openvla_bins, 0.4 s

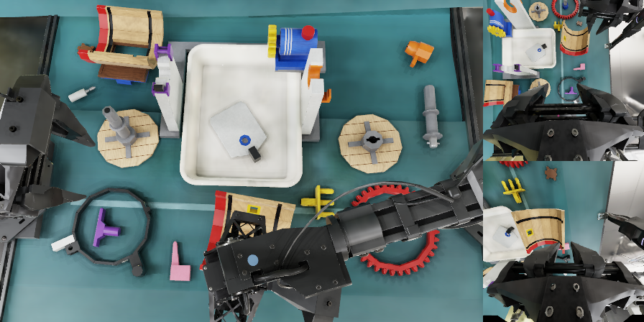R -4 166 609, 1 29 96, -19 94 -29, 26. L -209 10 559, 58 27 77, -4 95 -30, 67. Camera 785, -1 -30 -95

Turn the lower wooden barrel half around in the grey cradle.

129 131 146 125 126 127 96 128 128 128 128 128 128 250
